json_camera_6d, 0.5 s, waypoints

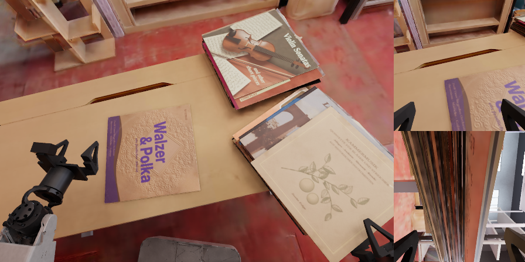R 416 240 579, -37 -84 41, -10 -40 -91, 90. L -322 38 623, 14 -72 68, 99 7 -13, 89. Camera 725, -10 -38 -92
{"right": {"position": [0.416, 0.240, 0.579], "rotation": [-0.925, 0.375, -0.062, -0.101, -0.400, -0.911], "gripper": 0.090}, "left": {"position": [-0.322, 0.038, 0.623], "rotation": [-0.049, -0.687, -0.725, 0.990, 0.066, -0.129], "gripper": 0.089}}

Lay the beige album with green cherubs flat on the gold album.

{"right": {"position": [0.419, 0.240, 0.576], "rotation": [-0.927, 0.373, -0.050, -0.104, -0.382, -0.918], "gripper": 0.089}, "left": {"position": [-0.322, 0.038, 0.623], "rotation": [-0.049, -0.687, -0.725, 0.990, 0.066, -0.129], "gripper": 0.089}}
